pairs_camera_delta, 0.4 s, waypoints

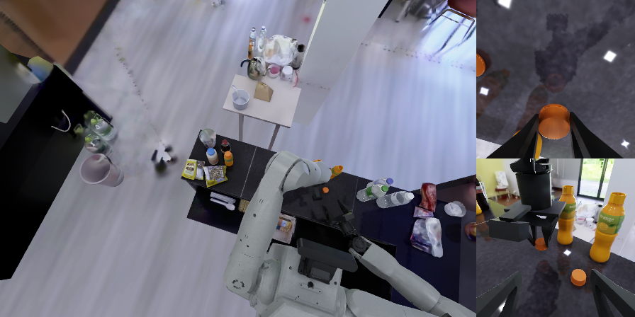R 475 234 1210, -38 -81 45, 92 -37 11, 72. L 384 135 1310, 1 30 96, -99 13 -3, 31. Camera 1340, 0 -31 -95

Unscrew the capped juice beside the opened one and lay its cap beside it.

R: position x=-1 y=+0 z=+0 rotation rx=+0.0 ry=-0.1 rz=-0.1 grip=+1 | L: position x=+0 y=+9 z=+21 rotation rx=-0.4 ry=-0.1 rz=+0.4 grip=-31
